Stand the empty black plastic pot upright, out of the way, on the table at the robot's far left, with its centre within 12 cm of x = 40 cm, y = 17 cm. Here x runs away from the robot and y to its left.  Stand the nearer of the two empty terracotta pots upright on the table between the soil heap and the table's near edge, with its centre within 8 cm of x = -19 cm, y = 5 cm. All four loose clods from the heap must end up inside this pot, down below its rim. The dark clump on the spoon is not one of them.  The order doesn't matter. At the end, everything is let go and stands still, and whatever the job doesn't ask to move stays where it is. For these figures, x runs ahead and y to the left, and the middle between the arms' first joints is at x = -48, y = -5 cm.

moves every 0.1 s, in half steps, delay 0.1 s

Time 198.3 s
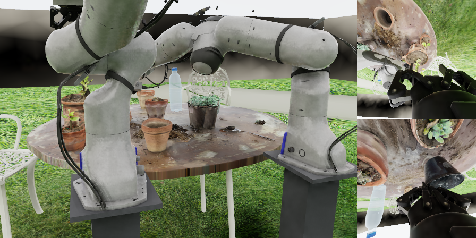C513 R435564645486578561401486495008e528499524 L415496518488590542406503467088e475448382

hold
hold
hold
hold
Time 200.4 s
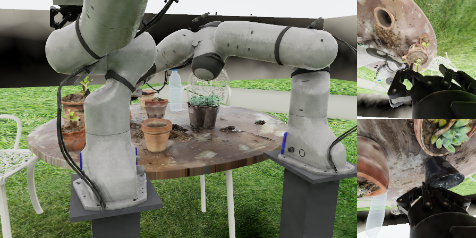C513 R436571645488578561401488496013e529504525 L415496518488590542406503467088e475448382

R495504505499498502512
R500484485
R503462468
R509442453
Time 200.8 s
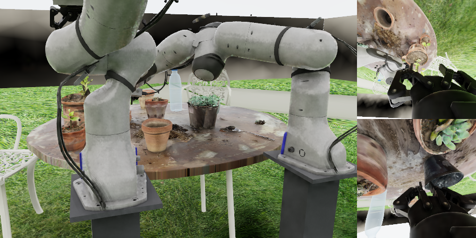C513 R435571645487578562401487496030e529503525 L415496518488590542406503467088e475448382

R519430439492500500500
R535432420487500496500
R550438410483502495500
R572456379473502492520
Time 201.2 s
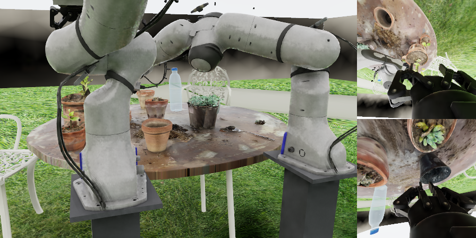C513 R434561640486578562401485496030e526494519 L415496518488590542406503467088e475448382

R590470349465504490520
R607490320455504489518
R620504297445504489508
R625518284439504489500
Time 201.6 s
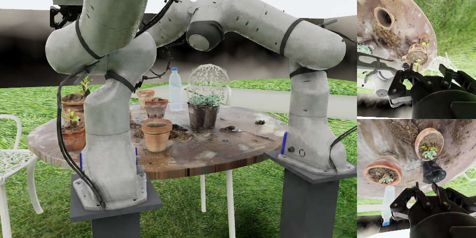C513 R441554627490584553401487501050e526478507 L415496518488590542406503467088e475448382

R625526278436504490500
R619536276436504490500
R614542274438502493500
R608548281443502494500e586380466
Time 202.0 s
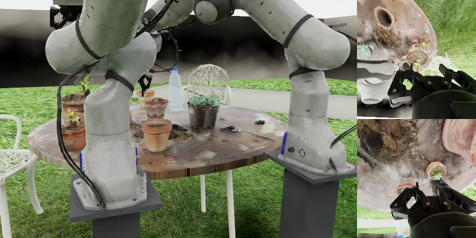C513 R454556602496595531401493510050e532460497 L415496518488590542406503467088e475448382

R603552288447502495500
R593556312455500496500
R582558336464502496500
R563554374473502499500
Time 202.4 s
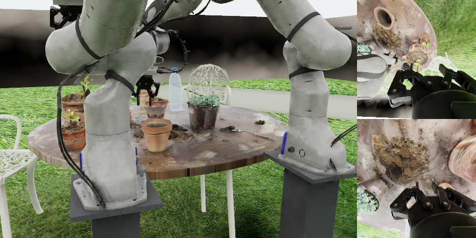C513 R464564579500599511401498512050e539450494 L415496518488590542406503467088e475448383

R548550405479502500500
R534534433485502502500
R525520449489502503500
R518510459490500506500
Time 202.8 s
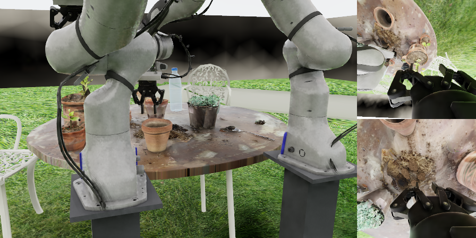C513 R469570570503600504401502513050e540448493 L415496518488590542406503467088e475448383

R517508461492500506500
R517508461492500506500
R517508461492500506500
R518506466493500504500
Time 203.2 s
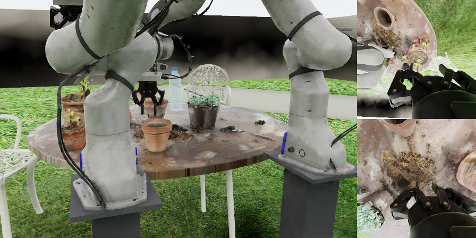C513 R469570569501600503401501513050e541447493 L415496518488590542406503467088e475448383

R520506472493498502500
R517506484
R512506493
R506504500
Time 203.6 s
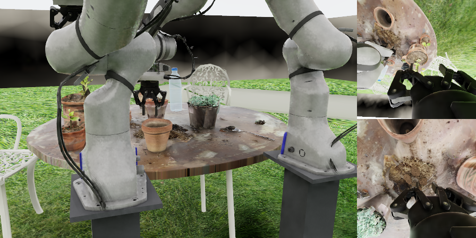C513 R471570565499600500401500513050e543445492 L415496518488590542406503467088e475448383

R501504502
R497502503
R497502503
R496502505
R496502505
R496502505
R496502505
R496502505
R496502505
R493522509502506499500
R492542512502512499500
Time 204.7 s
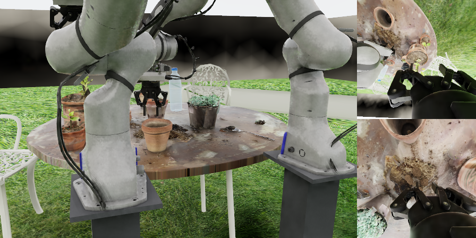C513 R472571565499600499401500513050e543445492 L415496518488590542406503467088e475448383

R492558512501512498500
R495568511501510498500
R493556510501508498500
R493540510
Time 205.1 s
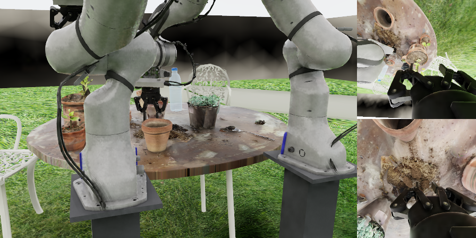C513 R472578565500600500401500516050e540448492 L415496518488590542406503467088e475448383

R493520509
R492508506
R494506507500502500460
R495506505500502500460
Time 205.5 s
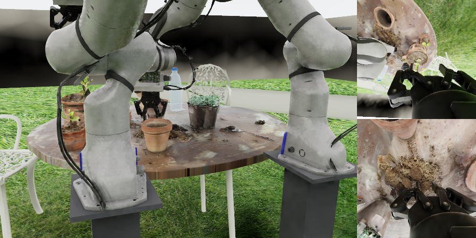C513 R472581566500600500401500517049e538451493 L415496518488590542406503467088e475448383

R495506505500502500460
R496508501500502500463
R496510501500502500467
R496508501500502500467
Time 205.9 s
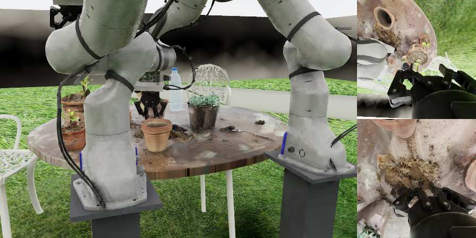C513 R471580566500600500402500517033e538451493 L415496518488590542406503467088e475448383

R496508501500502500467
R498506501
R498506501
R498506499
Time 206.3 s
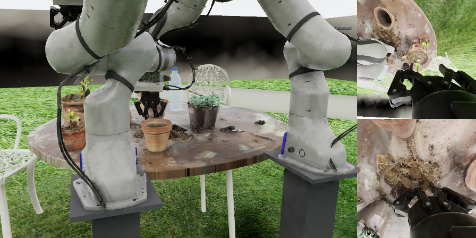C513 R471581566500600500402500518033e538451493 L415496518488590542406503467088e475448383

R498506499
R498506499
R498506499
R498506499
R498506499
R498478499
R499450498
R504424480
R512400464
R528386423
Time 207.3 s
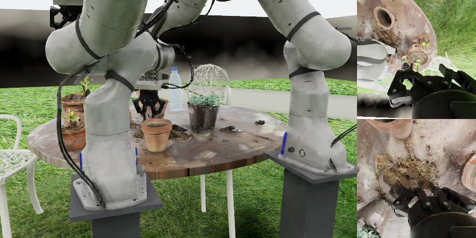C513 R469577567499600501402498518033e539449492 L415496518488590542406503467088e475448383

R546382388495500496490
R563392350493500496490e638386466
R574404326493500496490e659384481
R582432313490500497490
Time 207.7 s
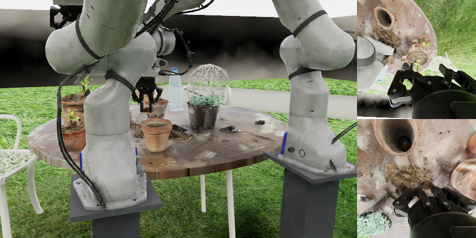C513 R468563554499600504402499518033e549440487 L415496518488590542406503467088e475448383

R585456310490500499490
R583486332491500502490
R578508356494500500490
R567518394494500500490
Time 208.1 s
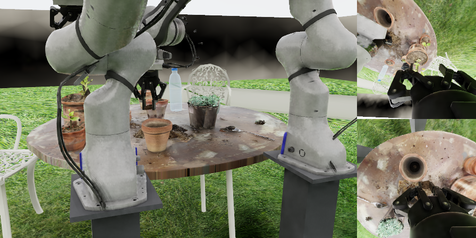C513 R474557529500600503402500518033e564430484 L415496518488590542406503467088e475448383

R558522427
R544512461
R537504479
R530498488
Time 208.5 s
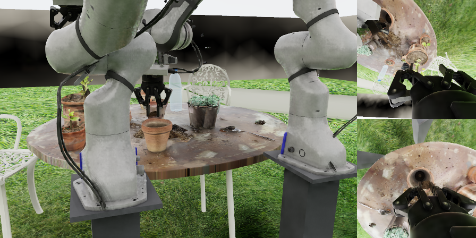C513 R478561519500600502402500518033e569428484 L415496518488590542406503467088e475448383

R528494489
R528494489
R528494489
R526494491
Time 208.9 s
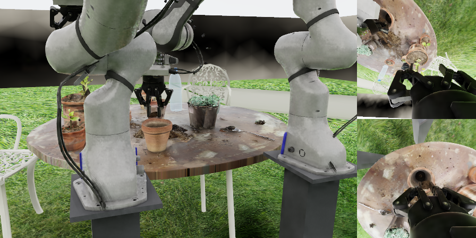C513 R479561518500600502402500518031e570427484 L415496518488590542406503467088e475448383

R519494493496500501471
R509496496498500499481
R502498499500500500490
R500500500
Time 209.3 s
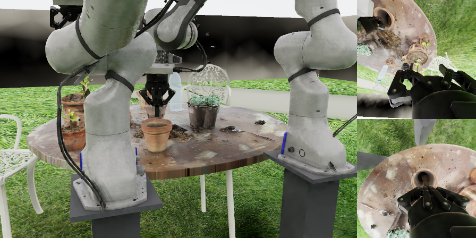C513 R482560517500600500402500518001e573426486 L415496518488590542406503467088e475448383

R500500500500500500500
hold
hold
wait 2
R496498530500494500540
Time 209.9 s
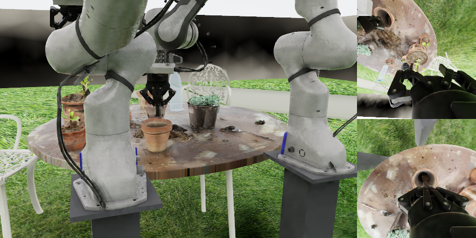C513 R482560517500600499402500518000e574426487 L415496518488590542406503467088e475448383

R494498557500486500540
R489482605500466500540
R485466643500450500539
R482464661501440498529
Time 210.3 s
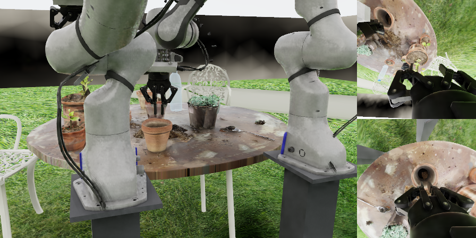C513 R482558524499600500400499509026e573426488 L415496518488590542406503467088e475448383

R482470659499434496519
R479498648500432494509
R475524639500430494500
R472558636500428492500
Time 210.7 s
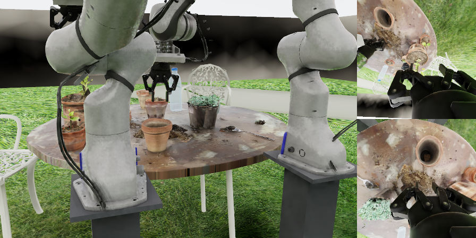C513 R482552549496600500402497478051e569428491 L415496518488590542406503467088e475448383

R469584639500426492500
R470602620500436492500e375584552
R471610602498446491500e388586558
R471602565498460493500
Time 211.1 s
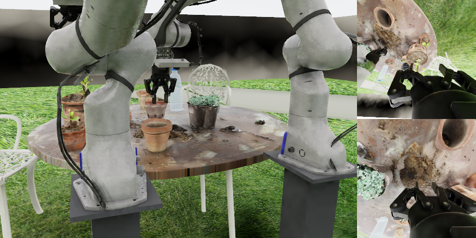C513 R481560568498600502415499448051e557434495 L415496518488590542406503467088e475448383

R470588539497472497500
R470562517496482499500
R474542505496488501500
R477528502496492501500
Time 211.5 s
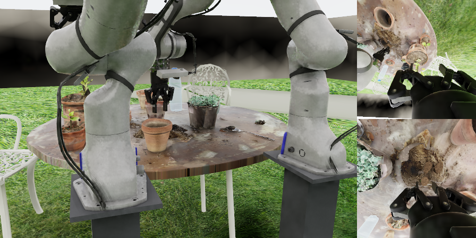C513 R480569574501600502422502437051e549441500 L415496518488590542406503467088e475448383

R481522503495494503500
R484522504495496503500
R485524502496496501500
R489522503
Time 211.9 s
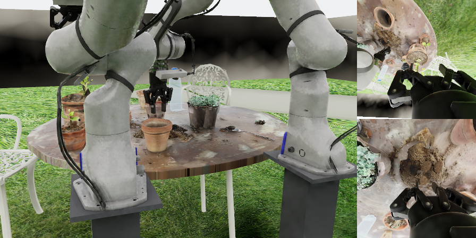C513 R479570574500600501423501436051e548442500 L415496518488590542406503467088e475448383

R491518502
R494512500
R498504499
hold
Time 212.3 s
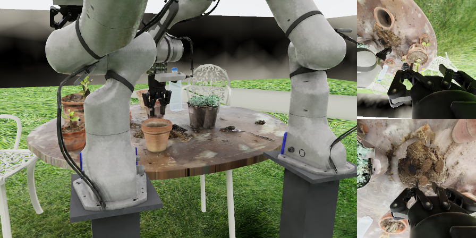C513 R478573575500600501424501435051e546444501 L415496518488590542406503467088e475448383

R503494497
R503494497
R504494495
R505494495
R505494495
R505494497
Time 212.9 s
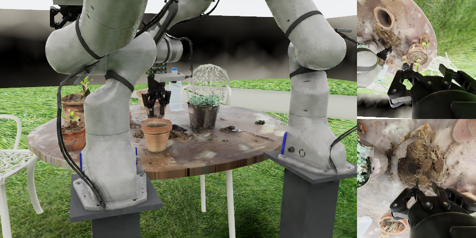C513 R477573575500600501424501435051e546444501 L415496518488590542406503467088e475448383

R503494497
R503496497
R502496499
R504498499
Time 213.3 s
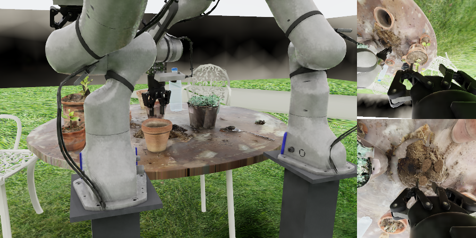C513 R477572575500600500424500435051e546444501 L415496518488590542406503467088e475448383

R504500499
R504502499
R504502499
R504502499
R504502499
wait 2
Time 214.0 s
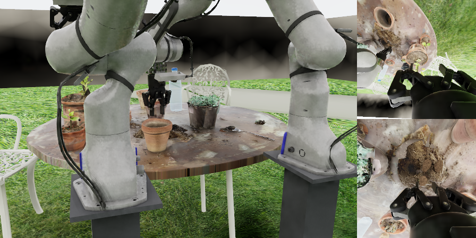C513 R478572575500600500424500435051e546444501 L415496518488590542406503467088e475448383

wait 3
R499518502
R499540502
R497556503
R492568506
R488564507
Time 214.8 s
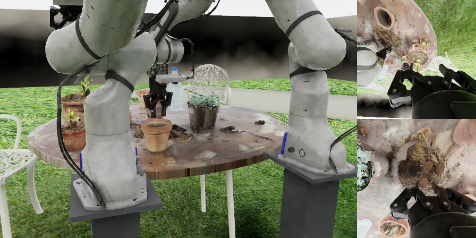C513 R479575574501600499424501436051e545445501 L415496518488590542406503467088e475448383

R487552511
R487536511
R484522512
R482516512500500506460
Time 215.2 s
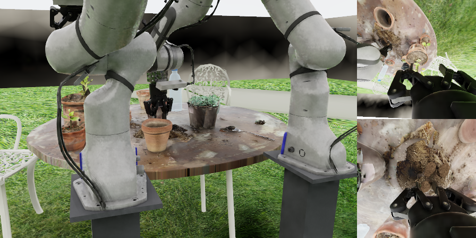C513 R480581574502600500424502436051e543447502 L415496518488590542406503467088e475448383

R483514510500500506460
R483514510501500504460
R485514508501498502462
R490512507499498502469
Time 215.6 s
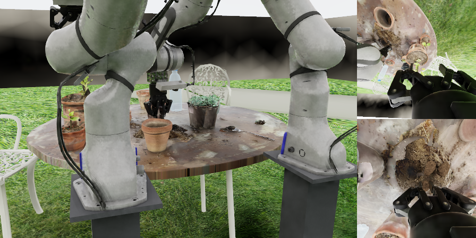C513 R479581574500600500423500436031e543447502 L415496518488590542406503467088e475448383

R490512506500500500469
R495512503500500500469
R496510501
R498510499
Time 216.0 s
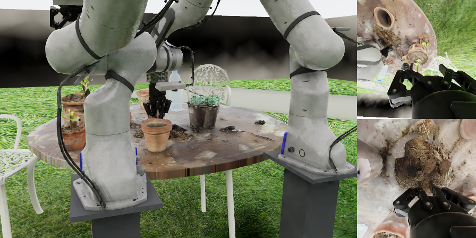C513 R478581575499600500424499435031e542448503 L415496518488590542406503467088e475448383

R501508498
R501508498
R501506496
R501506496
R501506496
R501506496
R501480496
R502456494
R504430480
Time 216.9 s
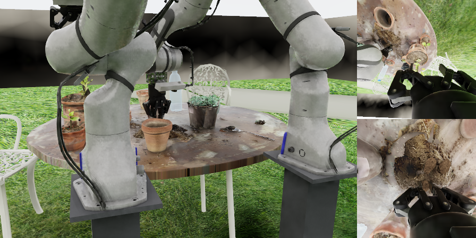C513 R477582575499600500424499435031e542448503 L415496518488590542406503467088e475448383

R508404465
R515386432
R524378401
R534384364497504495490
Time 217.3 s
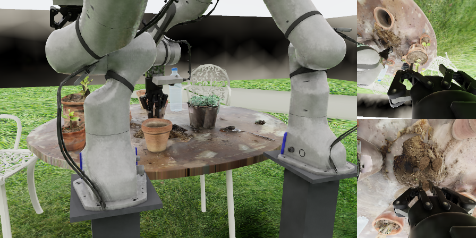C513 R474573573498600502425499434031e545444500 L415496518488590542406503467088e475448383

R544394338497504495490
R551414319495504496490e638406462
R560432311495504496490e642416476
R565456315495504496490
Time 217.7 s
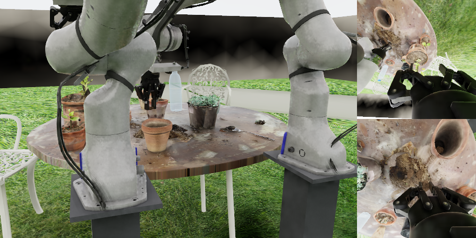C513 R472560553499600503425501434031e556435493 L415496518488590542406503467088e475448383

R565474321494504498490
R559492344
R553506370
R547510407
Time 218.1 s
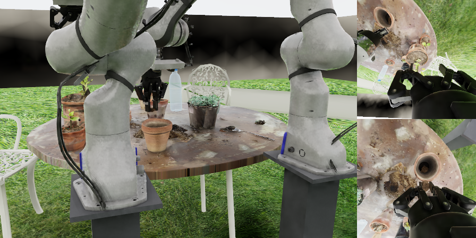C513 R476558528500600500425500434031e567428489 L415496518488590542406503467088e475448383

R541510435
R535502464
R531494480
R529490487
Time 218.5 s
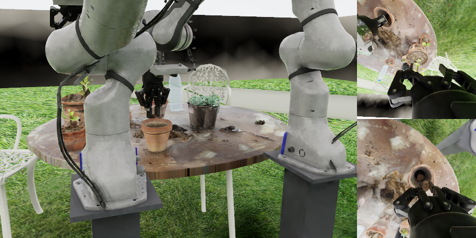C513 R478561519500600500425500434031e569427488 L415496518488590542406503467088e475448383

R528488489
R528488489
R528486489
R524486490
